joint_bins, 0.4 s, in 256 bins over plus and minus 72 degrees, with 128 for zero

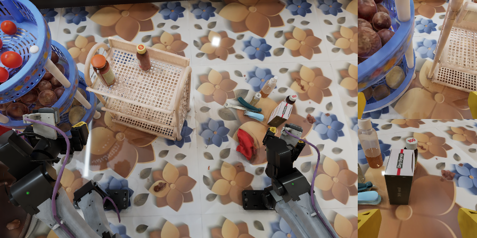R joints 21 27 15 -25 45 19, 218 -351 130, 78 -45 -44, -44 -89 14, 70. L joints 39 40 64 -66 33 24, 194 353 305, 83 -3 -56, -2 -100 3, 93. Camera -26 23 987, 33 0 -94, 0 -100 0

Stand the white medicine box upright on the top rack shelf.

120 148 124 165 121 126 196 128 128 128 128 128 128 255
